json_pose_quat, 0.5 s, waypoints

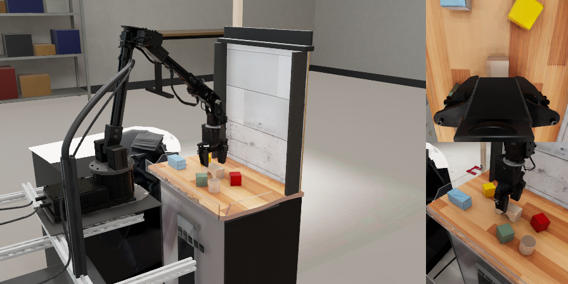R 296 16 47, -1 0 -100, 100 0 -1, 49. Camera -335 -896 445, 54 79 -30, 82 -57 0
{"arm": {"position": [0.296, 0.016, 0.047], "rotation": [0.002, -0.708, -0.706, 0.005], "gripper": 0.049}}

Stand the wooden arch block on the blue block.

{"arm": {"position": [0.298, 0.014, 0.035], "rotation": [0.004, -0.708, -0.707, 0.009]}}
